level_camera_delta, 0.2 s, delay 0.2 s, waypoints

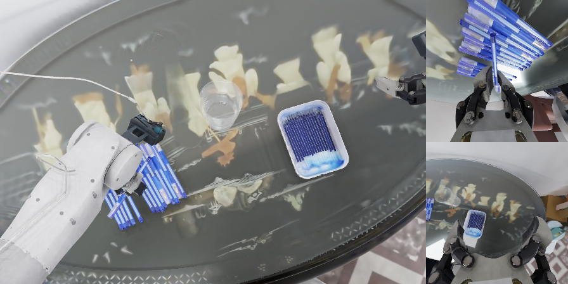R 328 757 366, -39 57 73, 88 -2 48, 126. L -171 992 203, 1 100 1, 84 -1 -54, 8. Camera 1029, 0 96 28, 100 0 0

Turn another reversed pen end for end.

L497499502500608502492
